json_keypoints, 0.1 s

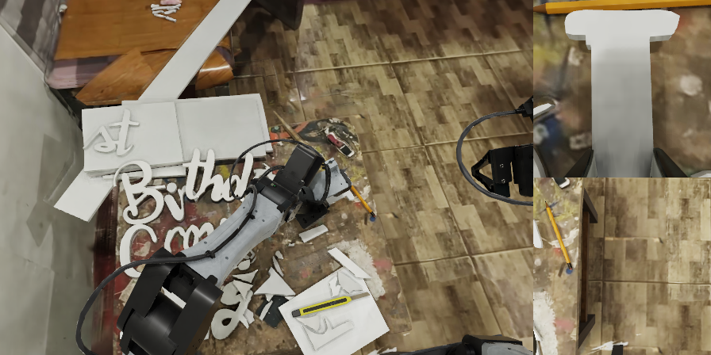R 277 -352 312, 48 1 -88, 0 -100 -1, 98. L 367 -113 43, 18 -54 -82, -95 -31 0, 27. Camera 91 54 800, 43 -7 -90, -17 -99 0
{"right": {"points": [220.0, -353.9, 417.0, 277.3, -293.2, 312.6, 277.5, -411.3, 310.8]}, "left": {"points": [345.8, -48.0, 141.9, 345.0, -120.3, 43.2, 390.0, -105.5, 43.3]}}

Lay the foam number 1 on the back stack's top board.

{"right": {"points": [219.9, -353.8, 417.2, 277.4, -293.1, 312.8, 277.5, -411.3, 311.0]}, "left": {"points": [365.4, -13.0, 189.5, 379.1, -89.3, 95.3, 418.4, -71.2, 96.4]}}
